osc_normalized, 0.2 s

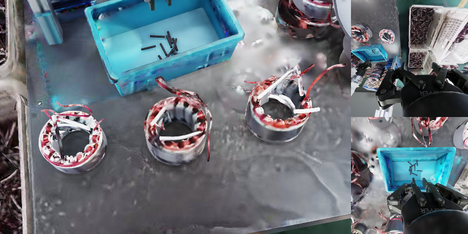R 602 -97 152, 1 2 -100, -9 100 2, 30. L 348 353 394, 47 0 -88, 2 100 1, 88. Camera -1 4 856, 44 -8 -89, -25 -97 -3

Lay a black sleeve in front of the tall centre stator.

[0.011, 0.015, -0.029, -0.004, 0.005, 0.001, 0.32, 0.000, 0.000, 0.000, 0.000, 0.000, 0.000, -1.00]
